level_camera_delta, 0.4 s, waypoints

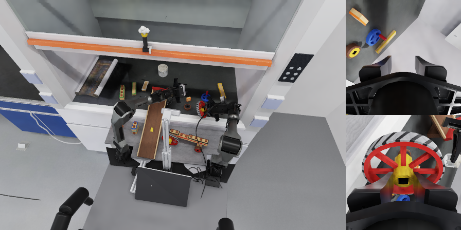R 210 962 729, -56 66 49, -39 -74 55, 28. L 86 934 882, 72 33 61, -13 -80 59, 44. Camera 1108, 1 82 58, 100 -1 0

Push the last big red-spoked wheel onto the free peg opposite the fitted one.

R448478535500510543484 L490461469521538478500
